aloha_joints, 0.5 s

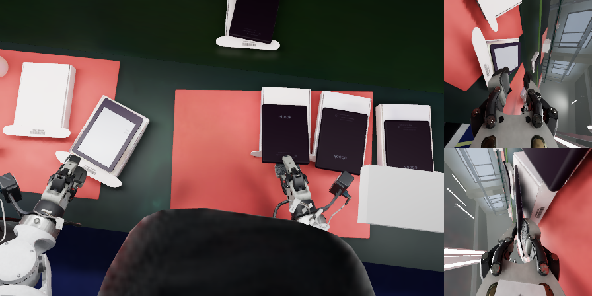R joints -114 -61 69 -112 16 -5 -8, 345 -136 72, 91 33 -26, -26 -4 -96, 9. L joints 137 -93 -116 -131 -1 9 -30, 267 342 131, 88 -9 -47, 45 -18 87, 27. Camera 184 0 1004, 18 2 -98, 12 -99 0
[2.386, -1.617, -2.022, -2.282, -0.025, 0.163, -0.530, 0.22, -1.998, -1.071, 1.205, -1.955, 0.275, -0.090, -0.147, 0.08]

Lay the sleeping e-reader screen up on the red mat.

[2.358, -1.483, -2.033, -2.244, -0.088, -0.009, -0.693, 0.22, -1.975, -0.859, 1.254, -1.998, 0.327, -0.221, 0.126, 0.00]
